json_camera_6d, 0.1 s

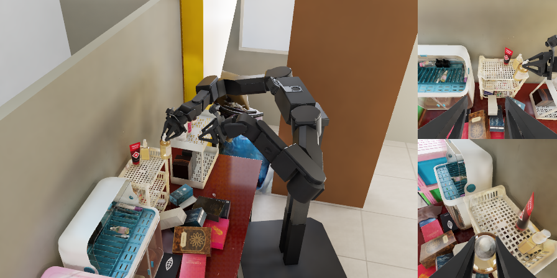R -199 -5 1752, -59 75 -31, -75 -37 54, 24. L -23 -18 1486, -88 23 42, 24 -55 80, 46. Camera 1459, 0 -83 -56
{"right": {"position": [-0.199, -0.005, 1.752], "rotation": [-0.289, -0.549, -0.785, -0.755, -0.374, 0.539], "gripper": 0.024}, "left": {"position": [-0.023, -0.018, 1.486], "rotation": [-0.411, -0.806, -0.426, 0.244, -0.547, 0.801], "gripper": 0.046}}

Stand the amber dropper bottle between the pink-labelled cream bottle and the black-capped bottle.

{"right": {"position": [-0.186, -0.030, 1.763], "rotation": [-0.282, -0.571, -0.771, -0.740, -0.382, 0.553], "gripper": 0.012}, "left": {"position": [-0.023, -0.019, 1.486], "rotation": [-0.410, -0.807, -0.426, 0.244, -0.547, 0.801], "gripper": 0.047}}
